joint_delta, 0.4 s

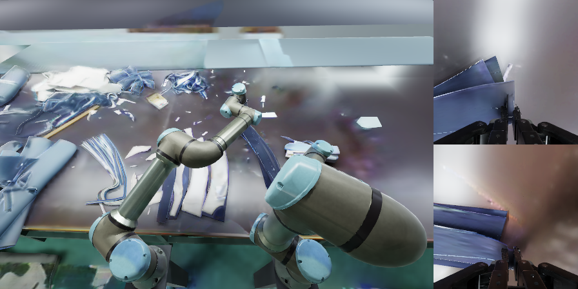R joints 54 -95 138 -121 -80 -141, 344 -331 58, -6 25 -97, -97 -24 0, 9. L joints 54 -22 28 -114 -92 47, 847 -166 66, 23 -20 -95, 97 14 20, 8. Camera -93 1 915, 65 2 -76, 1 -100 -2

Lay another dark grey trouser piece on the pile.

R498510508483499498492 L501506504492500501492
